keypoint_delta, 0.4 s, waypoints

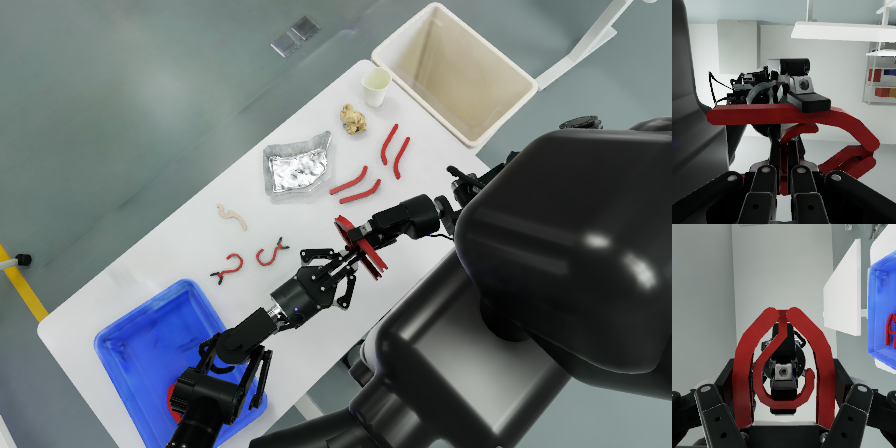R 22 728 161, -92 -7 -38, -3 100 -9, 80. L 38 727 144, 77 9 63, -63 3 78, 8. Camera 1121, 0 96 26, 100 0 0

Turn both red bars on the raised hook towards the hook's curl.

R503501496499510499500489502 L500500500504500494495500506
